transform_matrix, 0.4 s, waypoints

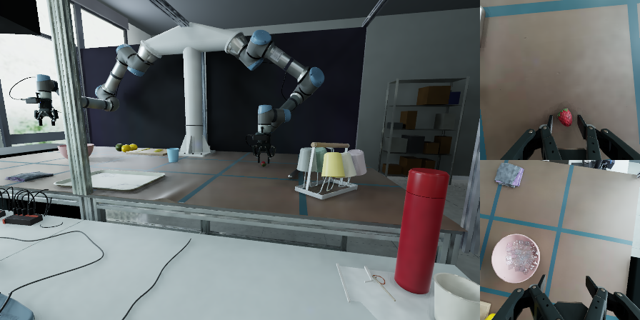R 449 -849 224, 7 3 -100, 15 -99 -2, 87. L 346 589 29, 0 0 -100, -13 -99 0, 55. Camera 1677 753 282, -96 -22 -18, -22 97 0
right matrix: 0.987 0.145 0.073 0.449 0.144 -0.989 0.027 -0.849 0.076 -0.016 -0.997 0.224; gripper: 0.087
left matrix: 0.991 -0.134 -0.001 0.346 -0.134 -0.991 -0.002 0.589 -0.001 0.002 -1.000 0.029; gripper: 0.055

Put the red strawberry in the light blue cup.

left matrix: 0.991 -0.133 -0.002 0.346 -0.133 -0.991 -0.003 0.589 -0.002 0.003 -1.000 0.024; gripper: 0.002
